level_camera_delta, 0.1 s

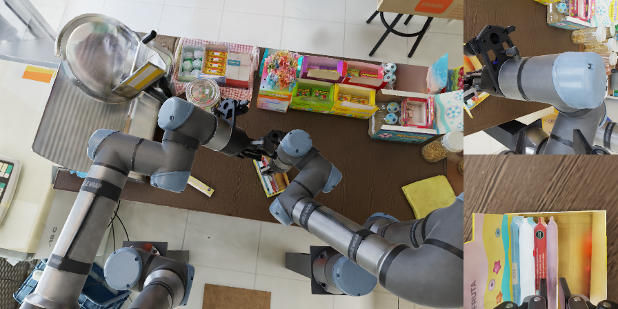R 132 1152 269, -12 99 -4, 93 13 33, 15. L 81 842 240, 70 71 -10, 70 -70 -10, 50. Camera 1203, -1 96 28, 100 1 0

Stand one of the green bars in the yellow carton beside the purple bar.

R502466500501500499517 L500500500500500500501
